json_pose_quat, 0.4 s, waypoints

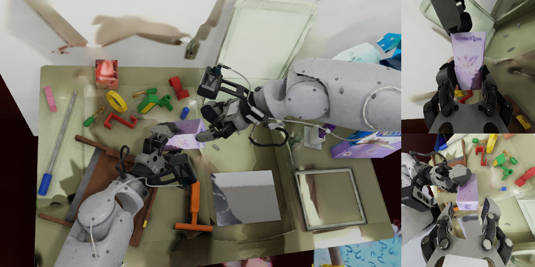R 441 -13 177, 0 64 -77, 87 -38 -32, 67. L 440 40 120, 76 -64 -10, -49 -47 -74, 55. Camera 157 193 866, 35 -26 -90, -10 -97 24
{"right": {"position": [0.441, -0.013, 0.177], "rotation": [0.295, -0.814, -0.471, -0.169], "gripper": 0.067}, "left": {"position": [0.440, 0.040, 0.120], "rotation": [0.048, -0.535, 0.515, -0.668], "gripper": 0.055}}

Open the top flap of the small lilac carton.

{"right": {"position": [0.441, -0.016, 0.178], "rotation": [0.295, -0.814, -0.470, -0.174], "gripper": 0.068}, "left": {"position": [0.440, 0.040, 0.119], "rotation": [0.049, -0.535, 0.514, -0.668], "gripper": 0.014}}
